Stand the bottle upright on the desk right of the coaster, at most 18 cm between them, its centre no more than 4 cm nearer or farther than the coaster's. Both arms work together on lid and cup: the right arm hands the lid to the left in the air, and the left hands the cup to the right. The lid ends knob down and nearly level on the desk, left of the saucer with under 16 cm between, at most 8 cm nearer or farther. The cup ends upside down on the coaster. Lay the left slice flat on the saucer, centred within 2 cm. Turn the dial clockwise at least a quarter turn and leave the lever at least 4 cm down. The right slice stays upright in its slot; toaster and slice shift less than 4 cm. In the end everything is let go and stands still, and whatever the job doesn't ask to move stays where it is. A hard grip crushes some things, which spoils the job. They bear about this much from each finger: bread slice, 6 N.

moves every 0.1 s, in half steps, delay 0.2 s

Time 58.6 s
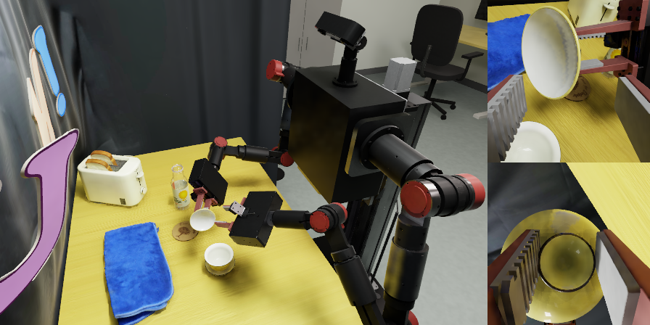C534 R472668421484526405548586516027e546676511 L486660414424544548541474588042e578676338 E500557

L470514522500500500491
L484508510500500500491e503510532
L498500501500500500491e505508525
L501500502501500498491
L500500500500500500491
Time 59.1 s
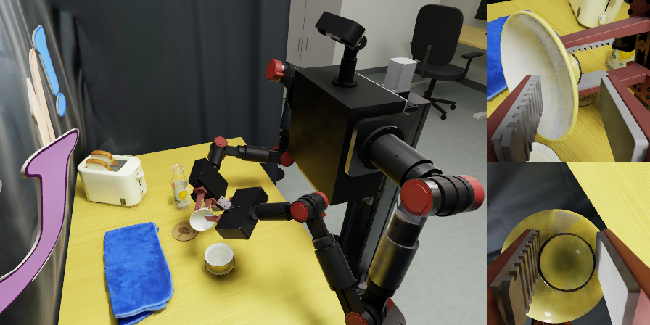C534 R472668421484526405548586516027e546676511 L480663419425547548542477588028e571677347 E500557

L498498499500500500491
L500498500500500500491
L500500500500500500492
L500500500500500500494
L500500500500500500495
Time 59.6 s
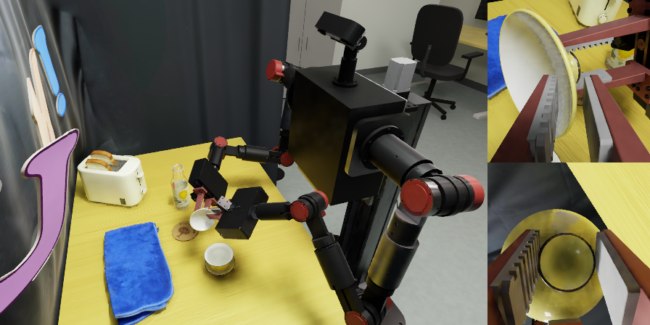C534 R472668421484526405548586516027e546676511 L480663419426547548542477588009e571677348 E500557

L500500500500500500495
hold
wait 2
L500500500500500500506
hold
hold
